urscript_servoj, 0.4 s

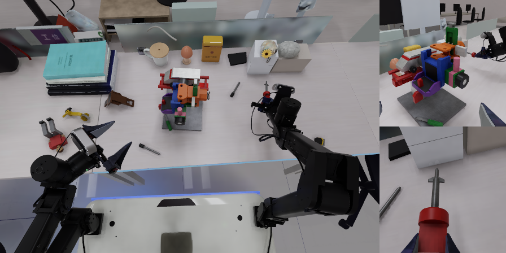R joints -9 94 41 24 -6 10, 442 -375 91, 87 -7 -50, -18 -96 -19, 24. L joints -2 38 18 21 46 -1, 244 162 250, 64 -77 0, -77 -64 -1, 86. Camera 32 -29 793, 39 -3 -92, -4 -100 1
servoj([-0.1571, 1.6489, 0.7228, 0.4211, -0.1116, 0.1723]) # right
rq_move(185) # right
servoj([-0.0410, 0.6593, 0.3167, 0.3697, 0.7981, -0.0118]) # left
rq_move(5) # left

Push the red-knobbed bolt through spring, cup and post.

servoj([-0.1690, 1.6239, 0.7067, 0.5454, -0.2659, -0.0944]) # right
rq_move(255) # right
rq_move(4) # left
